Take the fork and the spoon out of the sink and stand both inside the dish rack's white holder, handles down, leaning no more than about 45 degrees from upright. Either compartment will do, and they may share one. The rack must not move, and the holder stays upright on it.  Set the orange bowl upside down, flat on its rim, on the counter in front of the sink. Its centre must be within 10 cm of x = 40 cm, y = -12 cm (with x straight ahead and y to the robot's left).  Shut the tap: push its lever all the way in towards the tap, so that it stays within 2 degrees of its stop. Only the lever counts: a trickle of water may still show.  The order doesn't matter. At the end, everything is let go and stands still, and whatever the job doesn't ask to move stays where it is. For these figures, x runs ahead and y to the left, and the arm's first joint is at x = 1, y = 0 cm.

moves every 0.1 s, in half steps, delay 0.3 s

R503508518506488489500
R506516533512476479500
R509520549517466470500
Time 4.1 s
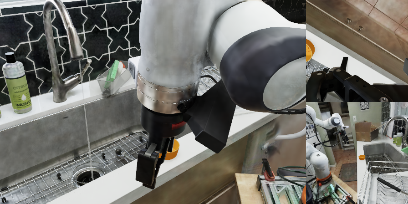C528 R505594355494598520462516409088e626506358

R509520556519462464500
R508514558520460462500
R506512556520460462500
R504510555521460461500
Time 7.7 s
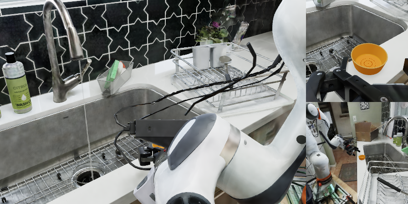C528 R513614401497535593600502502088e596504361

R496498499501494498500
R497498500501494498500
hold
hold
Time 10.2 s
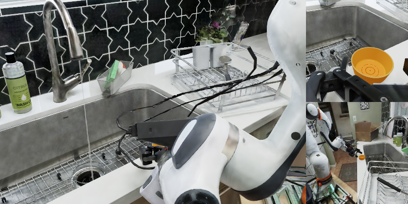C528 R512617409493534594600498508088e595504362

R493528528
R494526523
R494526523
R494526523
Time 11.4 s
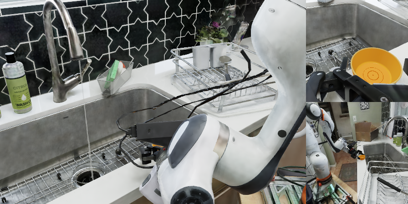C528 R512621414493534594600498508088e590504364

R493506502
R493502499499500502460
R496498499499500502460
R498496499500498500460
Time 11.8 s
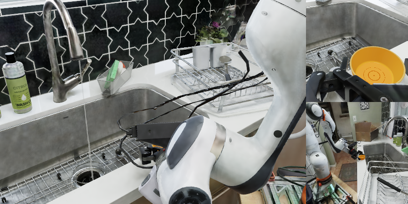C528 R512623416494534594600499507088e588505365

R503496500500498500460
R503496500500500500460
R503496500500500500460
R503496500500500500460
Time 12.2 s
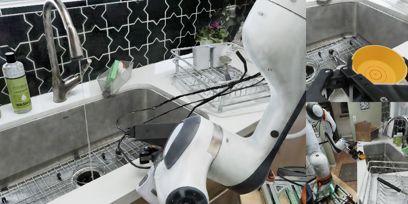C528 R511623416494534594600500507074e587505365

R503496500
R503496500
R503496500
R503496500
R503496500
R503498500
R504498501
R506498499
R506500499
R504500498
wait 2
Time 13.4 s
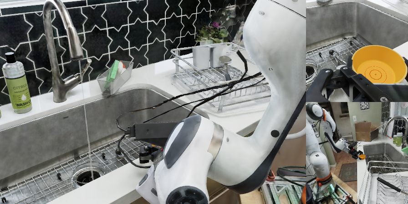C528 R511623416493534594600500507074e587505365

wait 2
R501476498
R501450498
R481418482499506514490
R462394467497510529490
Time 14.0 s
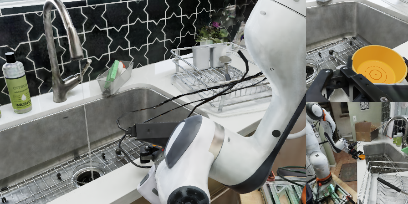C528 R511623416493534594600500507074e588505365

R464414465495524570490
R474444471494536600490
R490476484496534587490
R499498492495540599490
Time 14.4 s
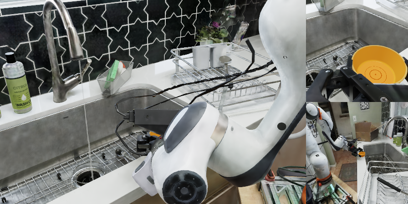C528 R508613414493535593599510503074e595504363

R501504493493544610490
R499504494496538591490
R499502494495542601490
R500502497495546611490
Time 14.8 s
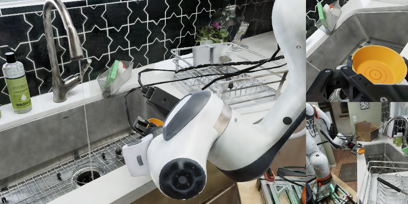C528 R506608412492535593583555486074e600503362

R500502497496538591490
R498502499495542601490
R500500500495546611490
R500500500497538590490
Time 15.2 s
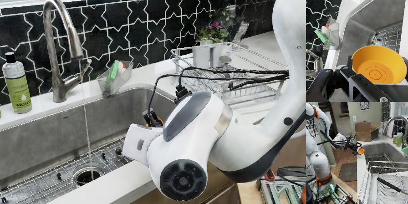C528 R506608412492536593540587470074e600503362

R500500500496542600490
R500498500495546611490
R500498500497538590490
R500498500496542600490
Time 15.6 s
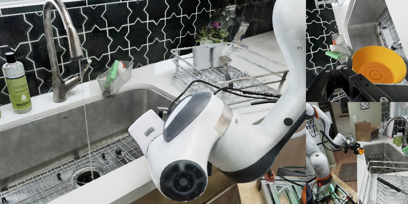C528 R506608412492536593487592463074e600503362

R500498500495546611490
R500496500497538590490
R491498485505522571490
R484500472510506557490
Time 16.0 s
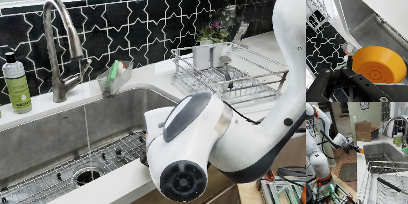C528 R506608412491536593437570467074e600503361

R474492459517496552490
R468484451521492550490
R467496455524490550490
R466508457524488550490
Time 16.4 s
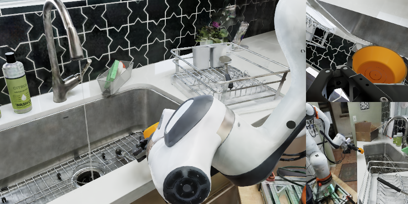C528 R505608409487534593412540474074e599503361

R471540466521488548490
R476560473520488542490
R479564478516490534490
R479564481513492526490
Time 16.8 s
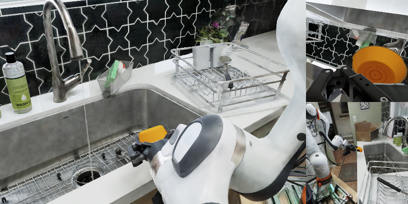C528 R501606403476521595406518472074e595504360

R480554484511494519490
R478544482509496515490
R477534484508496512490
R477526484507496511490
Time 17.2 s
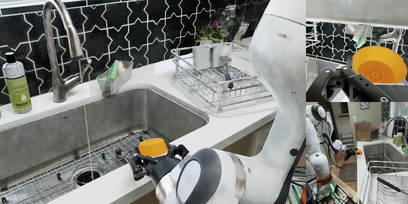C528 R501614402470511595405505469074e582506362

R479524485507496508490
R480524486505496507490
R482524488505498504490
R482522488505498504490
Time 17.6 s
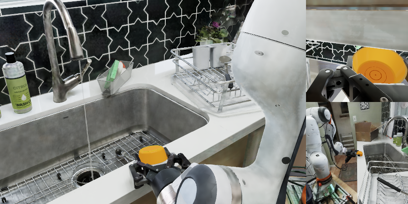C528 R501619402469508595405502468074e574509363

R482516488505498504490
R482514488505498504490
R483512489505498504490
R483512489505498504490
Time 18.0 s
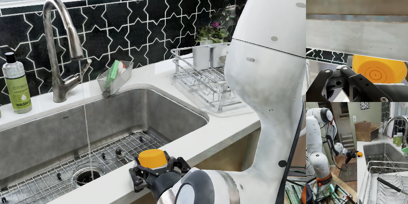C528 R501621401468508595405501468074e571510364

R483512489505498504490
R483512489505496504490
R486512492
R491512495
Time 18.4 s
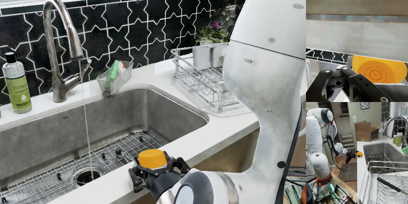C528 R500621401468507595405501468074e570511364

R497512497
R498510499
R501510498
R503508500
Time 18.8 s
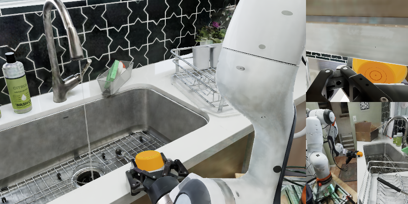C528 R498621400467504594406500467074e567512364

R503506500
R503506500
R503506500
R503506500
R503506500
R503504500
R503504500
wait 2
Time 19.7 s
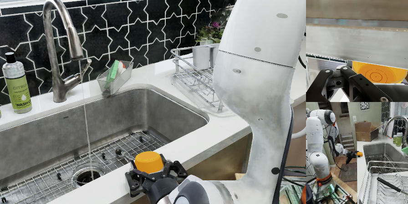C528 R498622400467504594406500467074e566513364

hold
hold
R503498503
R503496503
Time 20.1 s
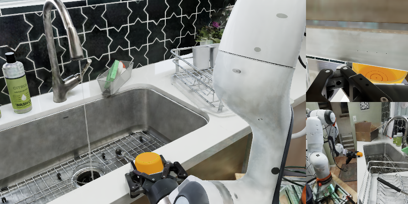C528 R498623400467505594406500467074e566513364

R503496503
R503496503500502500514
R503496503500502500514
R502494501500502500514
R502492501500502500508
R500492500
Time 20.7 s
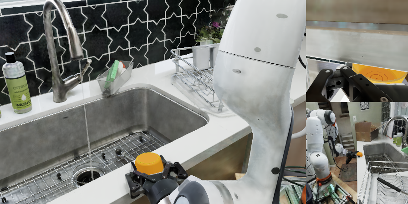C528 R498623400467505594406500467077e566513364

R500490500
R503464490
R508438481
R508428478492498494500
R506426477484494487500
